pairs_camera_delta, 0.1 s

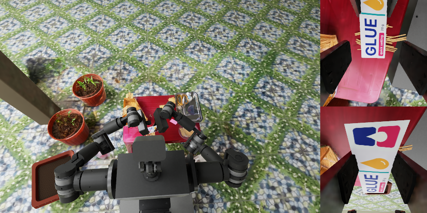R -36 162 1263, -34 56 76, 27 83 -49, 35. L -98 159 1219, 22 45 87, 26 83 -49, 54. Camera 1266, 0 -51 -86

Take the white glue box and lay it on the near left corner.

R: position x=+2 y=-2 z=+0 rotation rx=+0.2 ry=+0.0 rz=+0.0 grip=-2 | L: grip=-1
